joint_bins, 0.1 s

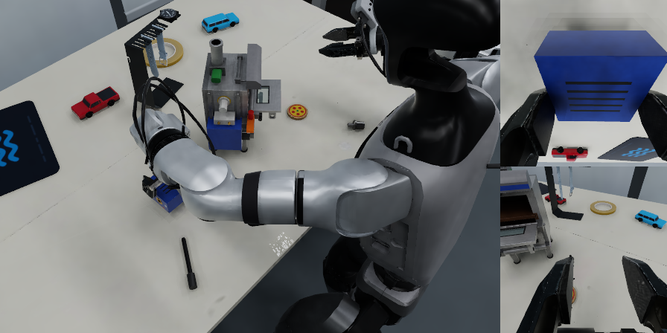R joints 16 -66 -24 -23 65 19 19, 297 -237 165, 86 41 -30, 43 -90 0, 44. L joints -84 51 -72 40 61 -64 -31, 360 185 44, 25 1 -97, 2 100 1, 67. Camera -78 437 711, 40 -46 -79, -75 -66 0

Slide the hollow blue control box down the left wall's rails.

128 128 128 128 128 128 128 143 128 128 128 128 128 128 129 83
